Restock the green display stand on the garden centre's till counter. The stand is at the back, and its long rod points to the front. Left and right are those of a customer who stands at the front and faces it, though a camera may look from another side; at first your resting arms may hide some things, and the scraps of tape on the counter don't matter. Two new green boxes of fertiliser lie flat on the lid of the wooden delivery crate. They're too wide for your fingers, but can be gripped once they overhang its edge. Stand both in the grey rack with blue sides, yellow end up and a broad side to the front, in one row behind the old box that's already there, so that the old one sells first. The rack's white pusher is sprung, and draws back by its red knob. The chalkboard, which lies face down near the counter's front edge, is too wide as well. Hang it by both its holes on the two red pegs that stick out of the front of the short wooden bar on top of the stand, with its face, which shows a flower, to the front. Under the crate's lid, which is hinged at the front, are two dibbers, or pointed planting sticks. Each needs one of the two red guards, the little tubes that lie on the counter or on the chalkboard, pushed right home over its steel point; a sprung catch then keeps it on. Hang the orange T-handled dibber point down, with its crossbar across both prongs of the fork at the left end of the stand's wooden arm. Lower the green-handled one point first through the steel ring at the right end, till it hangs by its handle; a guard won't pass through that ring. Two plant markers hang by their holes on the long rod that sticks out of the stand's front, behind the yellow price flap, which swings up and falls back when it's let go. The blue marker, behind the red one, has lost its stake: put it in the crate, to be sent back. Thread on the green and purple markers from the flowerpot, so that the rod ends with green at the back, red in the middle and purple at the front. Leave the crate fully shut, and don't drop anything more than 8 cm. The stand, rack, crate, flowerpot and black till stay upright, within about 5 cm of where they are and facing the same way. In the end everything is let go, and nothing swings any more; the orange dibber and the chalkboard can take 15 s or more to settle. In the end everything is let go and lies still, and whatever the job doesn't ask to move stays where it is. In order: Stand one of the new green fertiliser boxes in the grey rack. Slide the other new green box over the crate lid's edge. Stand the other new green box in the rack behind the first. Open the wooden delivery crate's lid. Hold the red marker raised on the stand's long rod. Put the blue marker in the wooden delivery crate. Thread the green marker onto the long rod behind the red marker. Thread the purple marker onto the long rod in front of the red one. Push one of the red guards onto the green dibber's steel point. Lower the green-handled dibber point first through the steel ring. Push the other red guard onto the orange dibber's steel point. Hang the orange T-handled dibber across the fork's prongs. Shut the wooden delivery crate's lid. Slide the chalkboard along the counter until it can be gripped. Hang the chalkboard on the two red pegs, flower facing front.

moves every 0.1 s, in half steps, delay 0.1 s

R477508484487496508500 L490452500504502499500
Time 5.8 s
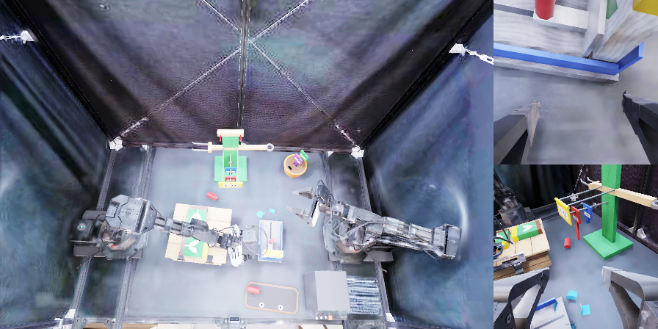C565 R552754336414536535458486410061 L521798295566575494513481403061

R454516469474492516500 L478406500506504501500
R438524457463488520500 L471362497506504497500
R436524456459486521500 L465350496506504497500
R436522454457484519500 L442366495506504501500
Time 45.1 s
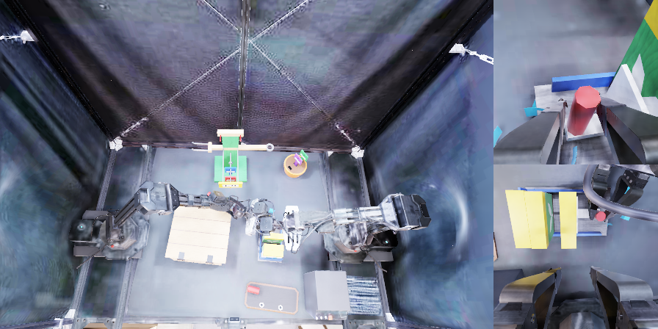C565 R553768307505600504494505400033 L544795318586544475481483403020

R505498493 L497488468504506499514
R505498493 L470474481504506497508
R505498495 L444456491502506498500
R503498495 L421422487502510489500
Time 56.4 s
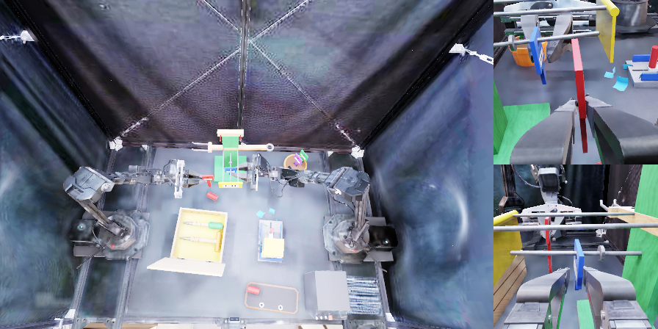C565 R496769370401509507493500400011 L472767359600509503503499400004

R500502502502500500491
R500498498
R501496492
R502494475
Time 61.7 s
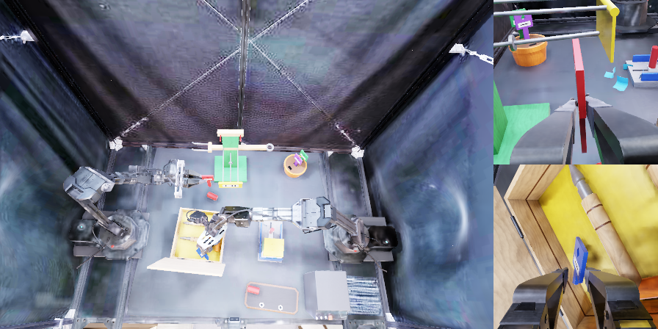C565 R472791292464582456448443437017 L472767359600509503503499400004

R513426516
R520398523503502504500
R522394535505504505500
R549402549519510519505
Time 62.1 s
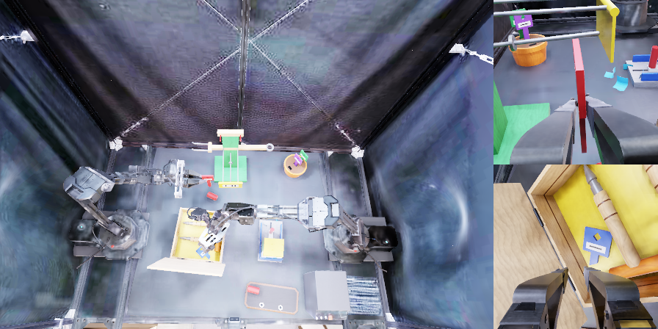C565 R475779292464582456449443435017 L472767359600509503503499400004

R576420558531514529505
R596442579541518538500
R607466596545520539500
R612490611547520539500
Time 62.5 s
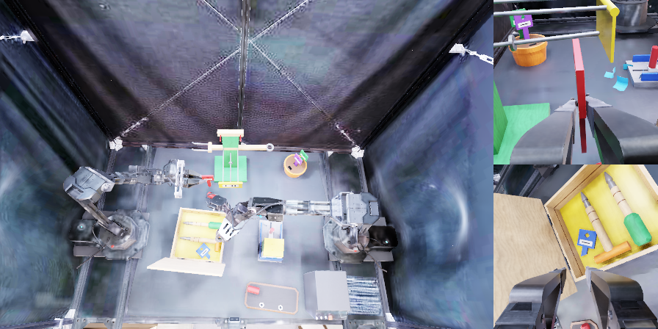C565 R491762304442579478456447427022 L472767359600509503503499400004

R611504622549520539500
R612512624551520536500
R612514624553520536500
R613516619552520534500
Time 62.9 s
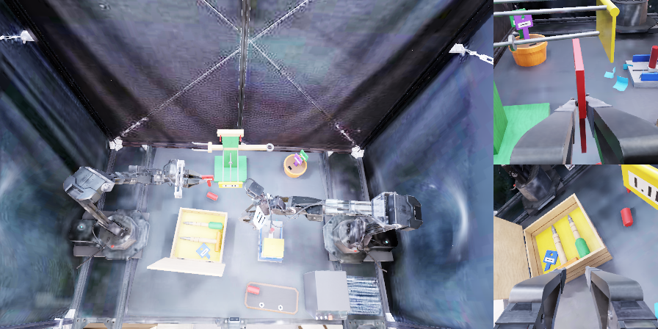C565 R508759322424565504459458419022 L472767359600509503503499400004

R613518619552522530500
R615516621551524528500
R614518617551526524500
R614518615548528519500
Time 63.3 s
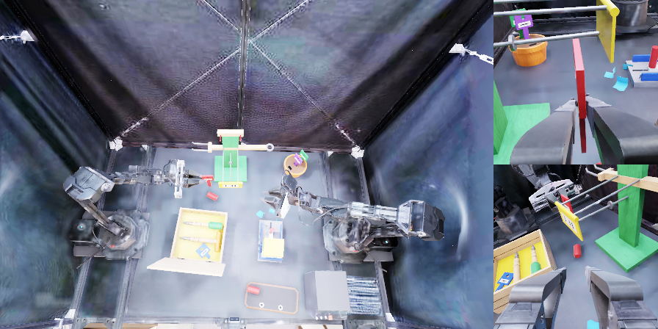C565 R529757344415540533455477414022 L472767359600509503503499400004

R616520613547530515500
R618524612542534507505
R617524610539536506500
R618540604528538499500
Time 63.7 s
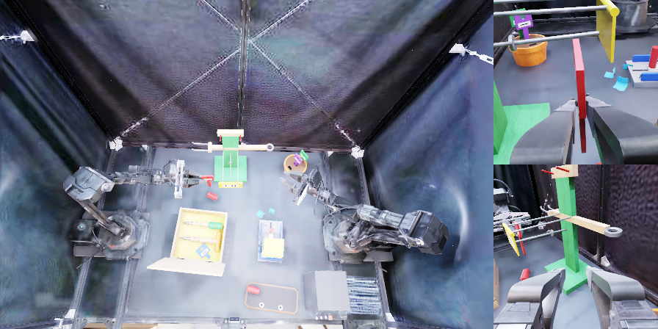C565 R550756364421515559440497420025 L472767359600509503503499400004

R622552600522538498500
R622576587508536497500
R622594577498534498500
R592618556486522500500
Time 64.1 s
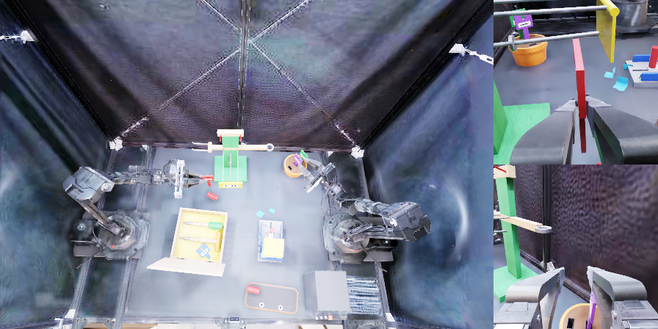C565 R574763384439503579421508439026 L472767359600509503503499400004

R565636540479512506500
R531602515481504505500
R513556504487502504500
R502532498490500502500
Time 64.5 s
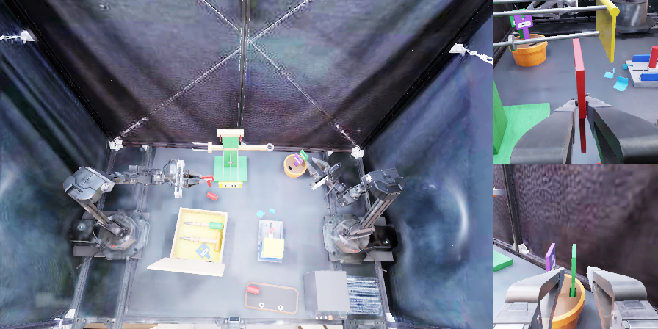C565 R583777389444507582418503443026 L472767359600509503503499400004

R497526496492498499500
R497524496492498499500
R499524496492498499500
R500516498494500501500
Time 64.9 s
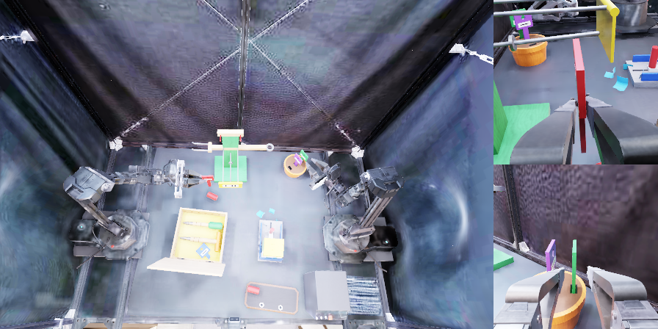C565 R582779389443508582418502443026 L472767359600509503503499400004

R502512498
R502506500
hold
hold
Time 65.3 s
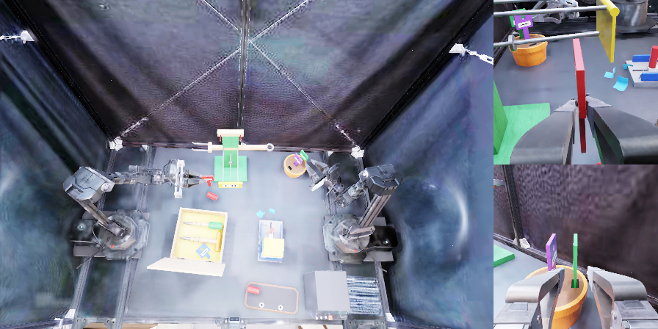C565 R582780389443509582418501443026 L472767359600509503503499400004

hold
R488502516
R475504534
R468506540500498500495
R468504538500496500495
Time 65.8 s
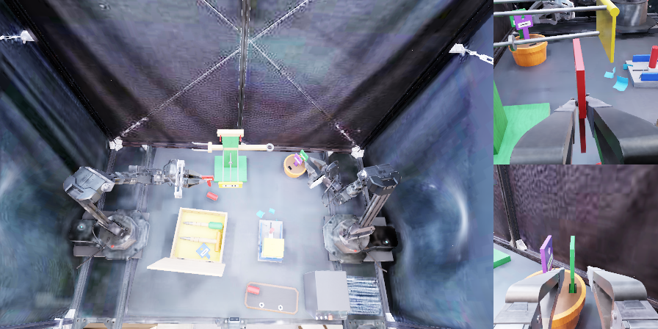C565 R580781393444509582418501443025 L472767359600509503503499400004

R482502523500498500489
R487500510500500500492
R492500501500500500490
R492500499500498500494
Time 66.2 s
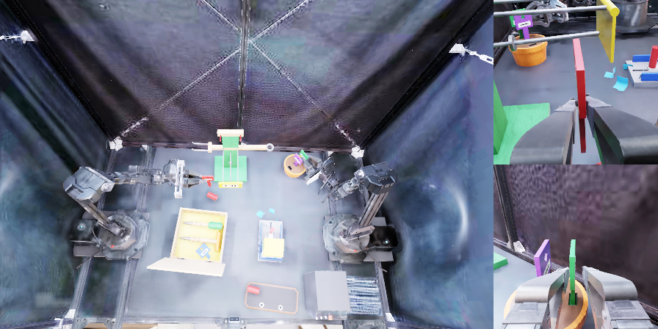C565 R577781396443509582418501443012 L472767359600509503503499400004

R494500501500498500488
R494498501500498500492
R496484501
R496468501
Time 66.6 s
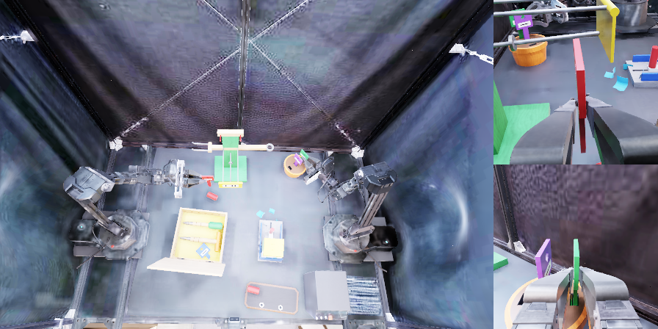C565 R577781397443510582418500443005 L472767359600509503503499400004

R496456499
R497454496
R497452496
R499452496
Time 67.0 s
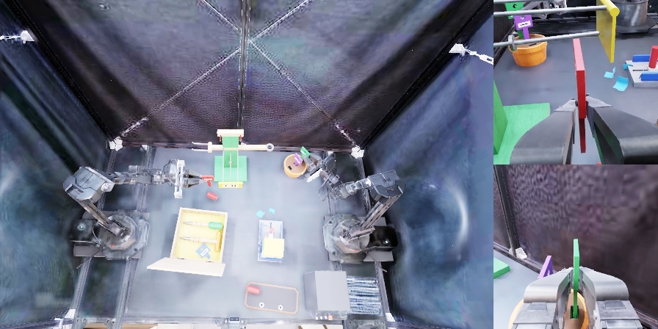C565 R577774397443509582418500443005 L472767359600509503503499400004

R499442496
R497432496
R498422498
R498418500
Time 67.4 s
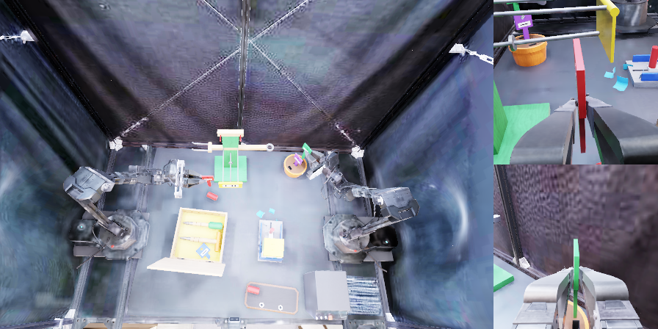C565 R577763396443510581418500443005 L472767359600509503503499400004

R491412495506496499496
R484410490510494500496
R448424466516478501496
R411442442518460501496
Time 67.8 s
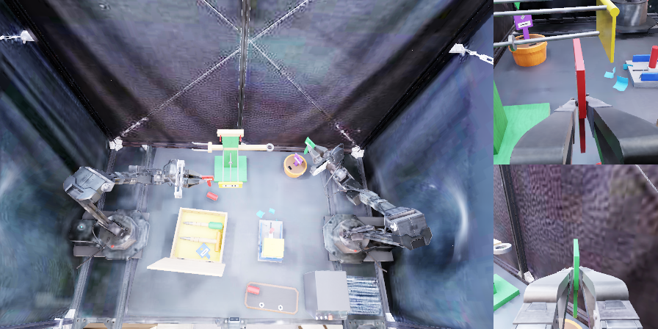C565 R575751395441508580420501440005 L472767359600509503503499400004

R388476423512450500496
R385502418506446499496
R387526415498446498496
R393540414493446497496
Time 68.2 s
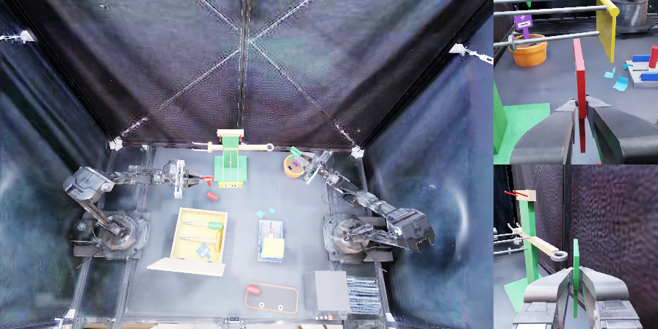C565 R557749381420504560440505420005 L472767359600509503503499400004

R397548414491446495496
R398550411491446495496
R395550418489446498496
R392550421489446498496
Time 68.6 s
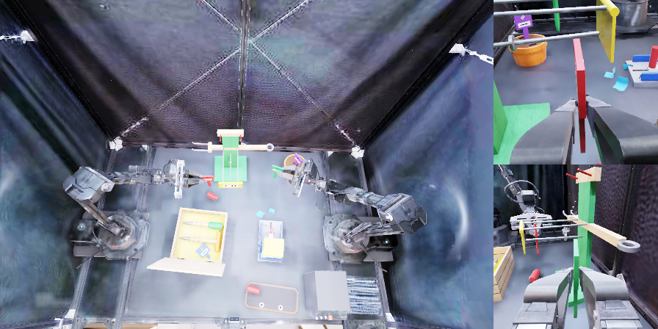C565 R537760364404511526474500404005 L472767359600509503503499400004

R381544443492448501496
R372540462497450505496
R414524482499468504496
R460504492501486504496
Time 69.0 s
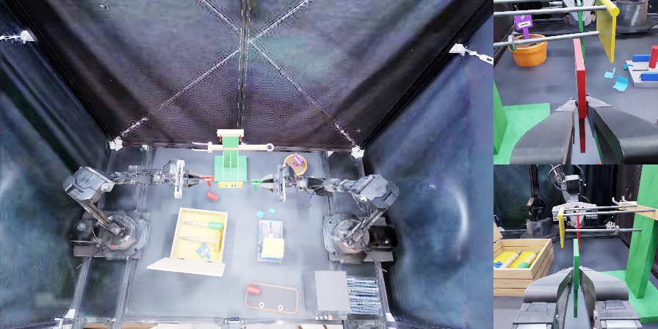C565 R518768355401511497502495400005 L472767359600509503503499400004

R488494500
R494492501
R494490503
R494490503
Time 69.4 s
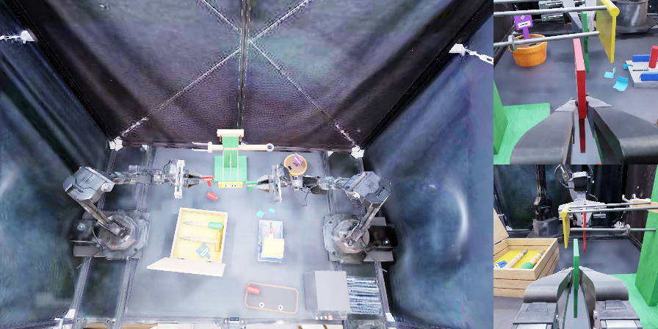C565 R517769355401510496503495400005 L472767359600509503503499400004

R496492501
R498496500
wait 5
R479498495
R458498491500504500496
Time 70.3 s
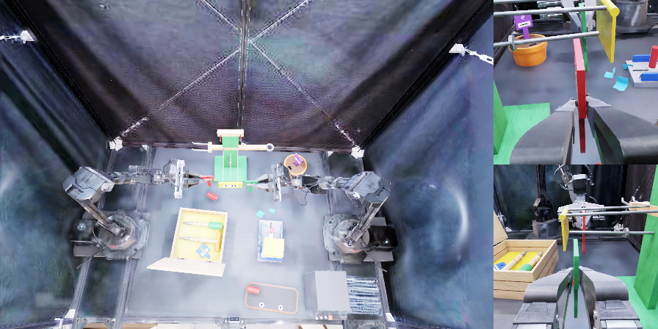C565 R516767356400509497503496400005 L472767359600509503503499400004

R449502486
R449506488
R468506481
R482506466
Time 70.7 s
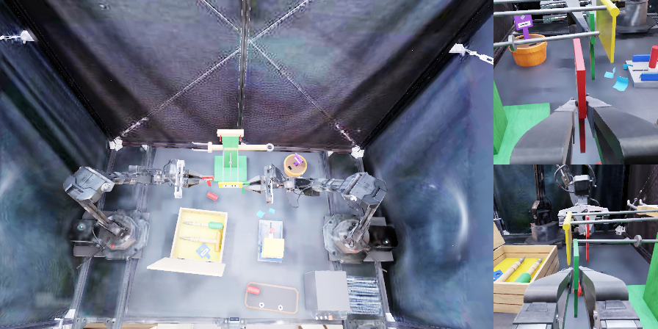C565 R508767353400509498502495400005 L472767359600509503503499400004

R487504458
R490504451
R478502467
R465500483
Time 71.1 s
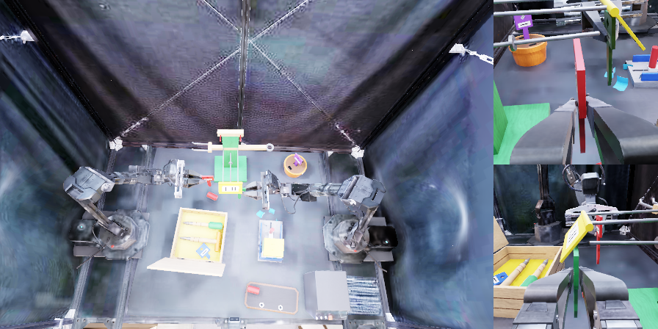C565 R504768346400509498502495400005 L472767359600509503503499400004

R459500497
R458504503
R469504511
R476502516
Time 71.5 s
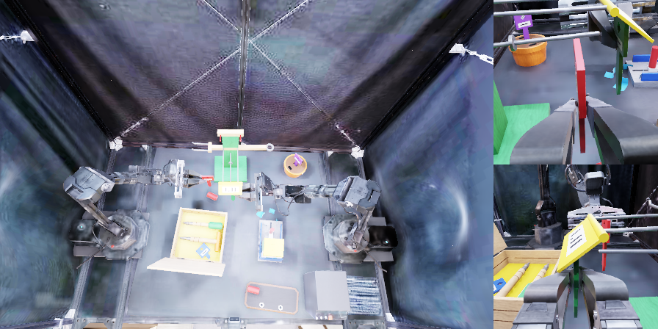C565 R498767345400509498502495400005 L472767359600509503503499400004

R488504512
R495504507
R501504504
R501502504
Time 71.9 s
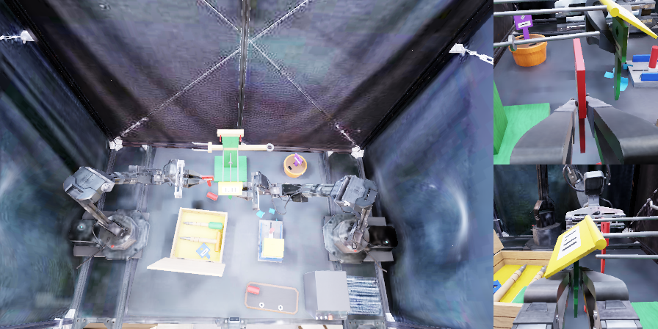C565 R496767346400509498502496400005 L472767359600509503503499400004

R501502504
R501502504
R501502506
R501500504
R503502504
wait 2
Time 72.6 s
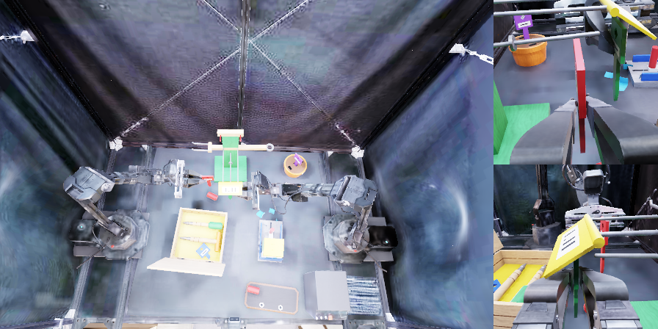C565 R496768347401510498502496400005 L472767359600509503503499400004

hold
R501502506
R499500508498502500496
R498500512
R498498512
R499496516
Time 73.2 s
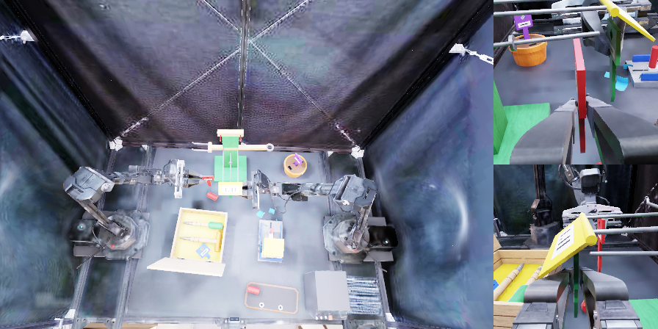C565 R496768348401510498501495400005 L472767359600509503503499400004

R499498518
R499496518
R499498518
R497498519
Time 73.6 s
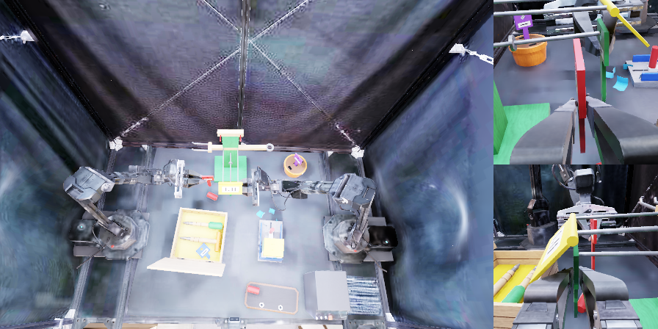C565 R496768352401510499501495400005 L472767359600509503503499400004

R497496519
R498498511
R499496504
hold
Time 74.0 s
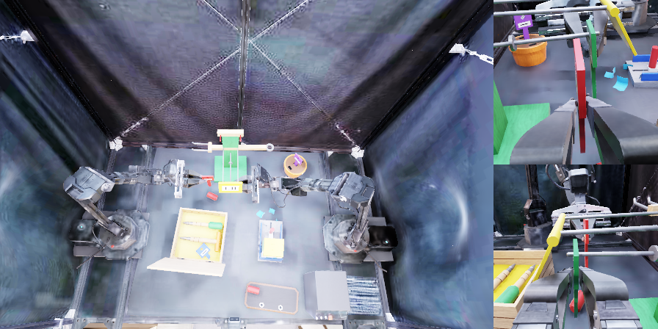C565 R496768354401510499500495400005 L472767359600509503503499400004

R498496498
R498496498
R498496498
R498496498
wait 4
R499500520498504500496
R499500541498508500496
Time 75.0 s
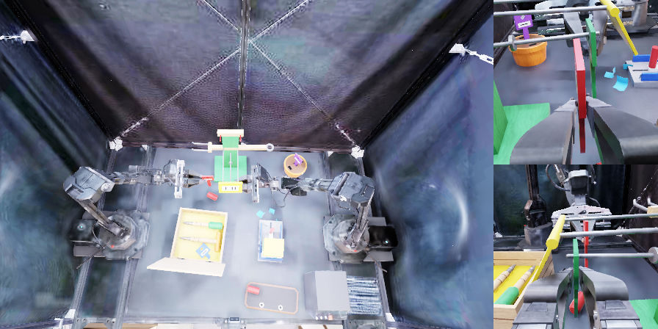C565 R495768355400509499501494400005 L472767359600509503503499400004

R501506557500510500496
R501504565500512500496
R500504563500512500496
R499506557500510498496
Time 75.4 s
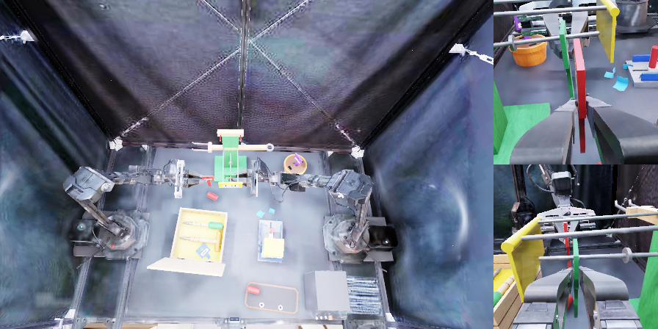C565 R495768365401509505494494400005 L472767359600509503503499400004

R501508540500506498496
R500508526
R500508514500502500514 L517508479
R501504506500502500505 L534518458498500502496
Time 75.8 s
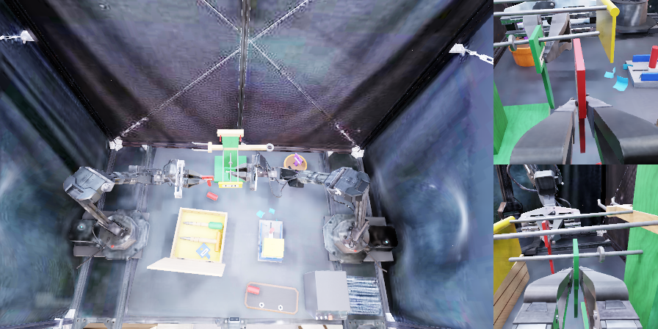C565 R495769370401509507492494401006 L472767359600508503503499400004

R503502504500502500508 L548518458
R503502504 L552514471
R528500499 L543506481
R556498497 L539500479
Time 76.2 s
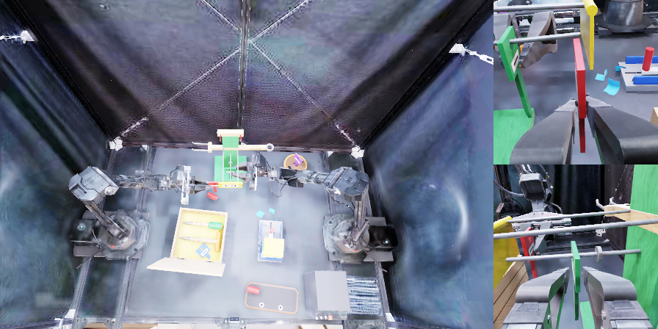C565 R495769370401509508491493401014 L480769353599510503503498400004

R602486491500508502500 L531500465
R631472485501514508500 L523498454
R650464488502528512500 L528498461
R659466496502538514500 L538496473
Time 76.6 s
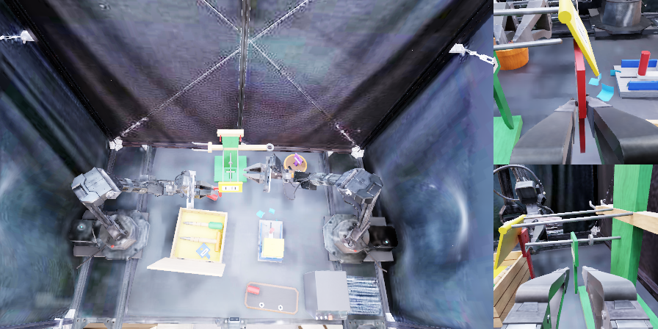C565 R512767369401507514486492401014 L485770348599510503503498400004

R665470505504548513506 L547494490
R668476511506554513506 L553496501
R667494519506558509506 L542496511
R666508525505562505500 L529496517
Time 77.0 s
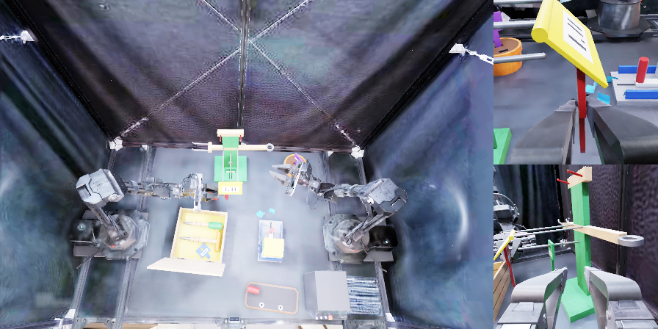C565 R544760372411495545455494411021 L493770346599510503503498400004

R657538541501564496505 L516496514
R648562551496564488500 L509496505
R615602548488554478500 L505496503
R588632540481544469500 L505496503
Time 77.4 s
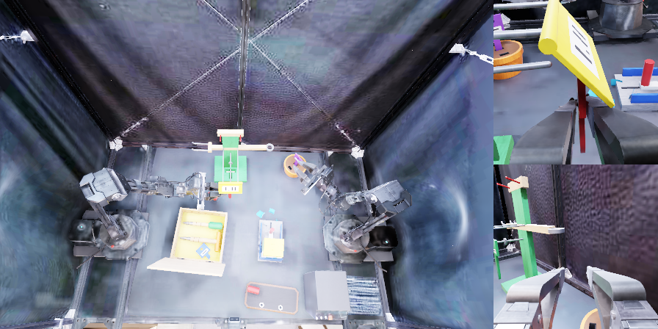C565 R569768382434498575425497434025 L494770347599510503503499400004

R548600519484526476500 L505496503
R522552500490510487500 L503496504
R509520492495502495500 L502498502
R502514489
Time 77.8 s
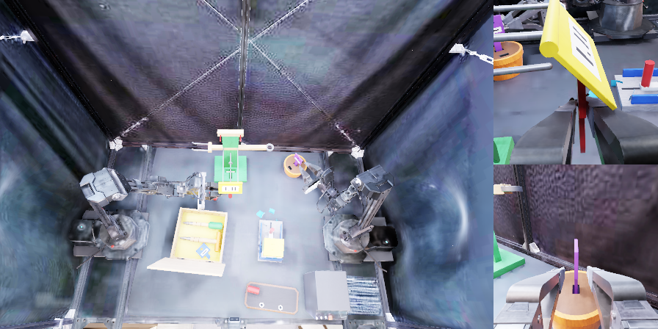C565 R575779385443507582418500443025 L495770347599510502503499400004

R502514489
R502514489
R500510490
R501506492
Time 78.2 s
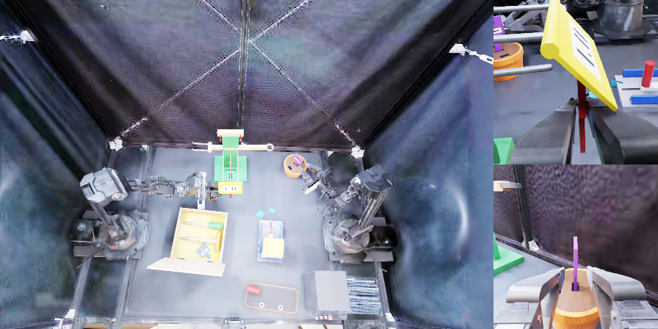C565 R575780385444509582417501444025 L495770347599510502503499400004

R499504494
R500502498
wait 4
R489502518 L501498504496500501496
R475504534500498500500 L499500506494500503496
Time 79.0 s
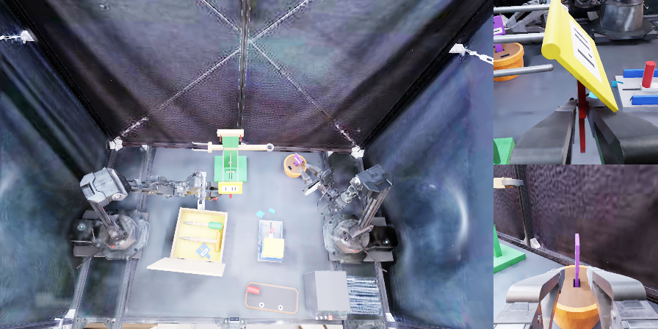C565 R575781384443510582418501443025 L495770347599510503503499400004

R470504541500498502496 L499498508492500503496
R471500543 L500496510494500501496
R478498528503498504490 L500494512
R486498516500500502492 L499494516
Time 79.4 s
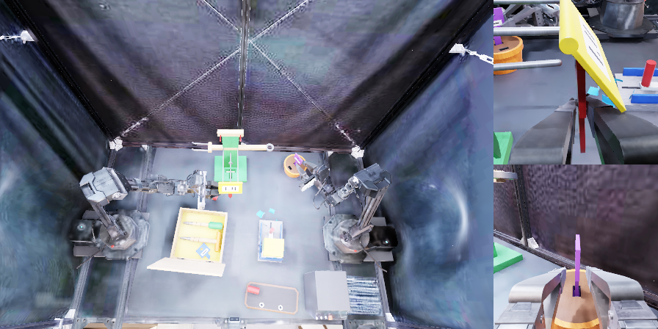C565 R571782389443511581418502442021 L495770349599512502503495400004

R493496509500500502490 L499494518
R493494507501500504493 L499498518
R495490509503500504488 L499498518
R495490509503500504492 L501498518
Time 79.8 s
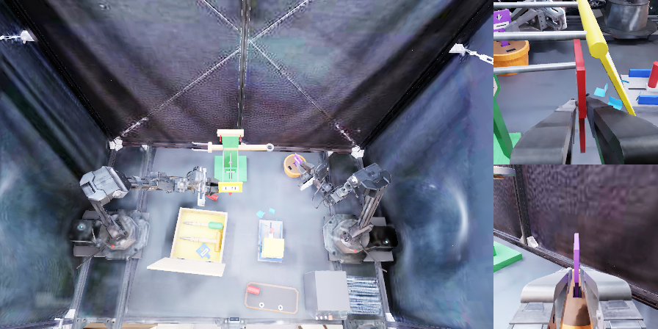C565 R570783390443511581418502442006 L495770352599512503503495400004

R497478507 L502498512
R497462507 L501498504
R499452504
R498450502
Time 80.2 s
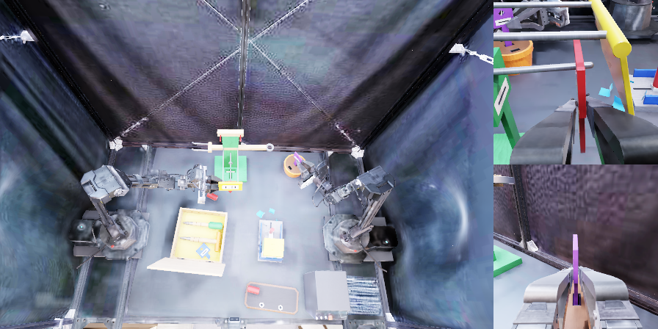C565 R570779391443511581418501442004 L495770354599512503503495400004

R500450500
R500450500
R495438495502496502496
R490424491505494503496
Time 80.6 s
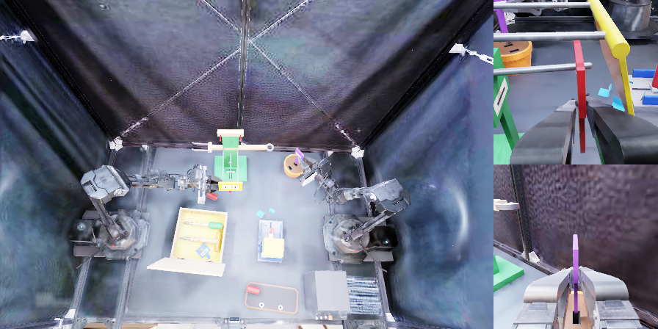C565 R570769391442510581419501442004 L495769354599512502503495400004

R452430465509474505496
R418444443511456506496
R390474421505442505496
R382496412500438502496
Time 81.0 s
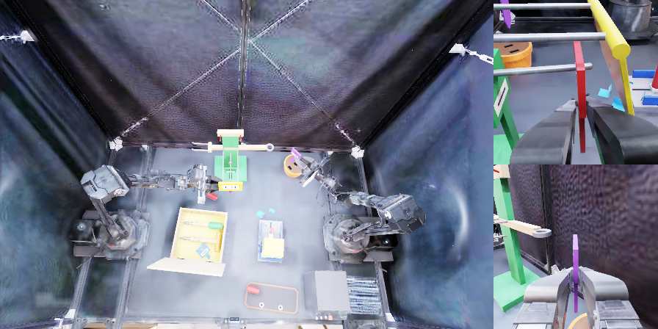C565 R558759382426505567433500426004 L495769354599511502503495400004

R383512406498436498496
R386518401495436497496
R387522405493434495496
R383526408493434495496
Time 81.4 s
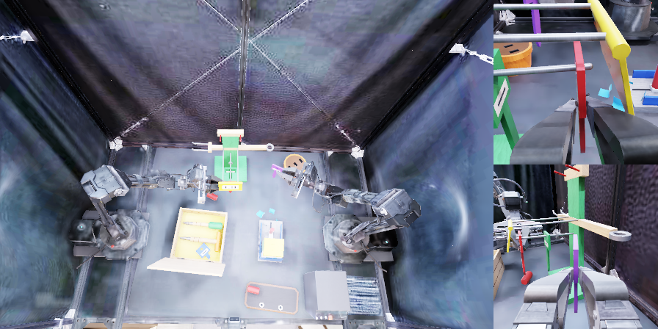C565 R538762364406507532467498406004 L495769354599511502503495400004

R376530433495436497496
R369536455497438496496
R414524480500462498496
R461510494502484500496
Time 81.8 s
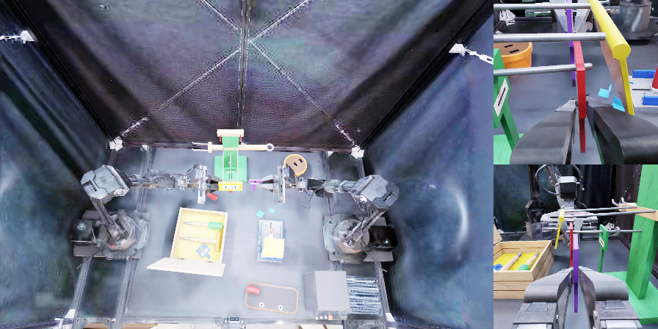C565 R518768355401511498502495400004 L495769354599511502503495400004

R488498500
R494498503
R496496503
R497496505
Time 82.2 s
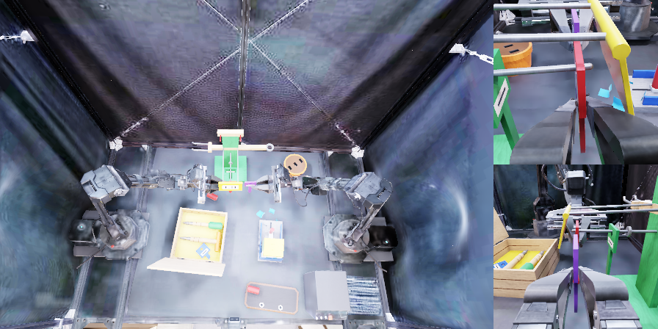C565 R517768354401511496503496400004 L495769354599511502503495400004

R498498502
hold
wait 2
L499502518
L498504535498498502496
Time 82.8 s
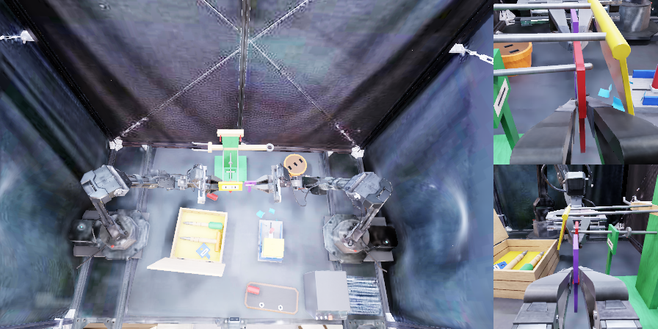C565 R517768355401510496503496400004 L495769354599511502502494400004

R479500497498500502496 L497504545
R457502495495502505496 L498506547
R451504486 L499508533
R458502477 L499508520
